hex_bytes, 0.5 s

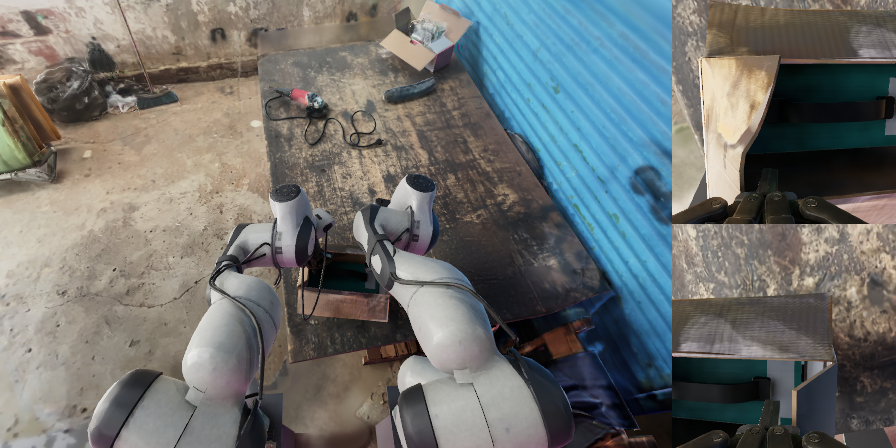R 134 938 503, -15 99 -1, 99 15 -9, 0. L -55 937 463, 16 99 -4, 98 -16 -9, 0. Camera 1202, 1 83 55, 100 -1 0

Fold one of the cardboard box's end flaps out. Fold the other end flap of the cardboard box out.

803AAB8538017FC7F6FEB7FC54D85F7F07FF7FCFFD
